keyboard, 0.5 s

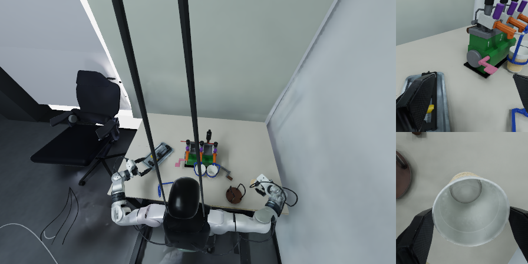R 401 900 324, -13 83 55, 77 -27 58, 69. L -288 826 425, 76 14 63, 64 -2 -77, 81. Camera 1026, 2 77 63, 100 -2 0

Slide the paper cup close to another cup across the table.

R> a11 f10 s2 k16 e23 j4 x1
